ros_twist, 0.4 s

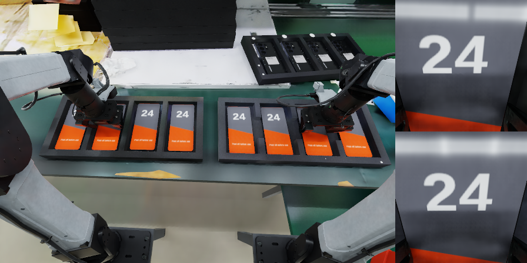R 338 -341 25, -1 -1 -100, 2 -100 1, 78. L 329 310 28, -2 0 -100, 3 -100 0, 78. Camera 59 8 561, 43 3 -90, 4 -100 -1

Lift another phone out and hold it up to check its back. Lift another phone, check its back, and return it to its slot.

right_twist: {linear: {x: -0.003, y: 0.036, z: 0.132}, angular: {x: 0.12, y: -0.01, z: -0.03}}
right_gripper: {position: 0.068}
left_twist: {linear: {x: 0.002, y: -0.035, z: 0.131}, angular: {x: -0.12, y: -0.03, z: 0.01}}
left_gripper: {position: 0.068}
